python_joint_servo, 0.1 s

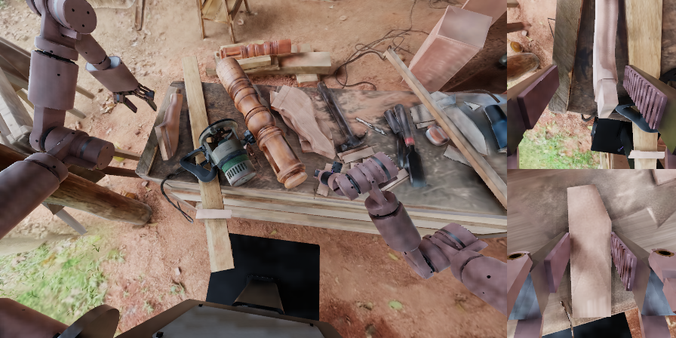R joints -61 94 67 -101 -6 108 52, 432 -201 24, 42 -12 -90, -27 -96 0, 36. L joints -152 -78 97 -66 -23 121 -31, 546 443 203, 7 1 -100, 18 -98 0, 61. Camera 143 -14 740, 38 11 -92, 13 -99 -7
right.servo_j([-1.060, 1.636, 1.161, -1.757, -0.101, 1.885, 0.916])
right.gripper.move(0.036)
left.servo_j([-2.653, -1.367, 1.693, -1.156, -0.396, 2.114, -0.541])
left.gripper.move(0.061)

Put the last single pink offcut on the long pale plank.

right.servo_j([-1.046, 1.637, 1.165, -1.776, -0.099, 1.914, 0.912])
right.gripper.move(0.026)
left.gripper.move(0.062)
